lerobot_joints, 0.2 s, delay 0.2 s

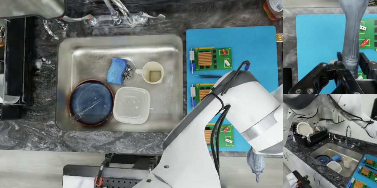R joints -6 29 -44 -102 10 113 -53, 407 -445 119, -25 -1 -97, 0 100 -1, 34. Camera 444 -185 865, 8 13 -99, 2 -99 -13
{"j1.pos": -5.8, "j2.pos": 28.7, "j3.pos": -43.6, "j4.pos": -101.5, "j5.pos": 9.7, "j6.pos": 113.4, "j7.pos": -52.8, "grip.pos": 39}

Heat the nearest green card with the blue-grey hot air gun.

{"j1.pos": -15.3, "j2.pos": 38.1, "j3.pos": -36.2, "j4.pos": -91.0, "j5.pos": 20.3, "j6.pos": 117.9, "j7.pos": -58.9, "grip.pos": 0}
